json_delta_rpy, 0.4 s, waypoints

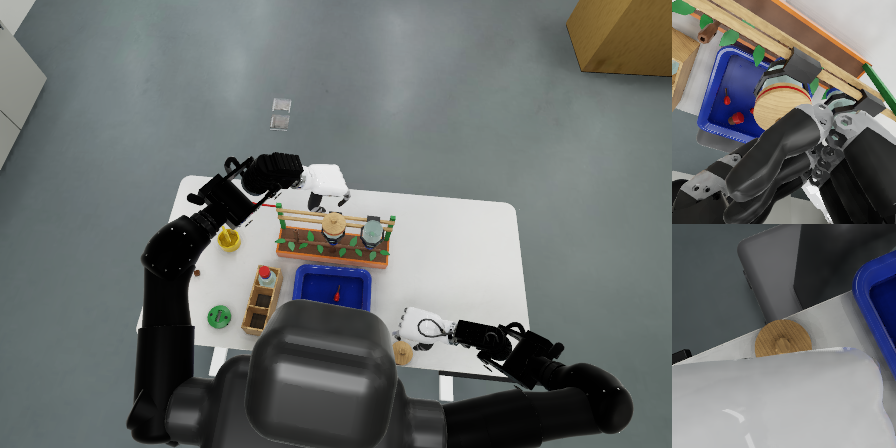R 207 -225 69, -37 17 -91, 41 91 0, 37, tips -37 128 191, -36 186 197, -41 131 146, -61 134 136, -82 139 129. L 488 2 273, -36 -20 -91, 48 -88 0, 34, tips 52 109 186, 56 179 197, 56 125 144, 76 130 135, 97 134 126. Camera -5 -34 1180, 44 2 -90, 8 -100 2

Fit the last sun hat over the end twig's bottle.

{"right": {"position": {"x": -15.5, "y": 7.8, "z": -39.2}, "rotation": {"roll": 0.0, "pitch": -0.2, "yaw": 0.2}, "grip": 0.39}, "left": {"position": {"x": 0.0, "y": 0.0, "z": 0.1}, "grip": 0.42, "thumb": {"thumb_x": 0.0, "thumb_y": 0.7, "thumb_z": 0.0}, "index": {"index_x": 0.0, "index_y": -0.2, "index_z": 0.0}}}
